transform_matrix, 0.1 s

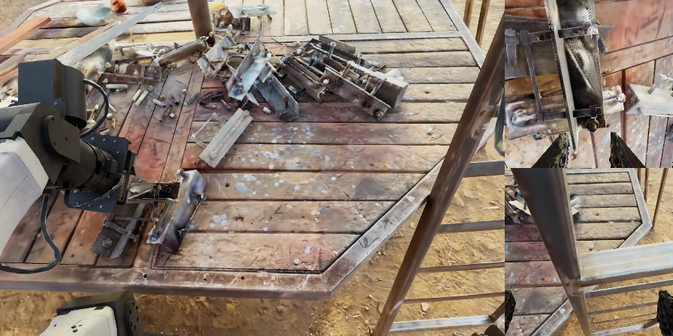R 272 -270 306, 83 2 -56, 1 -100 -2, 94. L 220 271 139, 49 4 -87, 87 -7 49, 29. Camera -94 5 561, 64 13 -76, 12 -99 -7
right matrix: 0.556 0.006 0.831 0.272 -0.014 -1.000 0.017 -0.270 0.831 -0.022 -0.556 0.306; gripper: 0.094
left matrix: 0.039 0.871 0.489 0.220 0.997 -0.070 0.044 0.271 0.072 0.486 -0.871 0.139; gripper: 0.029

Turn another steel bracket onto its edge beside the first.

right matrix: 0.556 0.007 0.831 0.272 -0.014 -1.000 0.018 -0.270 0.831 -0.022 -0.555 0.306
left matrix: -0.097 0.884 0.457 0.203 0.989 0.033 0.147 0.283 0.115 0.466 -0.877 0.140
